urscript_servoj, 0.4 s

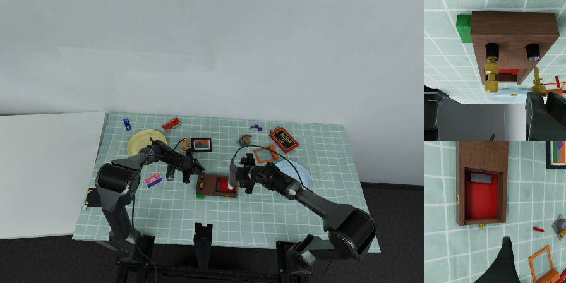R joints 43 81 -50 -13 33 -46, 268 -82 156, 44 27 -86, 89 1 46, 58. L joints -12 103 -53 -63 53 -59, 288 76 95, 0 -72 -70, 100 -2 2, 13. Camera -141 30 1025, 53 1 -85, 6 -100 3
servoj([0.7491, 1.4122, -0.8797, -0.2191, 0.5832, -0.8099]) # right
rq_move(106) # right
servoj([-0.2165, 1.7902, -0.9188, -1.1050, 0.9171, -1.0240]) # left
rq_move(223) # left

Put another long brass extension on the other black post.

rq_move(104) # right
servoj([-0.2086, 1.8056, -0.9130, -1.1144, 0.9208, -1.0061]) # left
rq_move(255) # left
